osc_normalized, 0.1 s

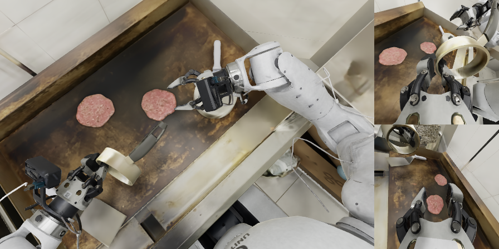R 456 -127 227, 45 87 -21, 85 -35 40, 50. L 450 107 217, 29 -91 -29, -88 -37 29, 6. Camera 277 -14 752, 19 -17 -97, -67 -74 0

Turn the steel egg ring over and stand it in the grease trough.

[-0.002, 0.094, 0.021, 0.030, -0.056, 0.103, 0.17, 0.000, 0.033, 0.026, -0.052, -0.023, 0.010, 1.00]
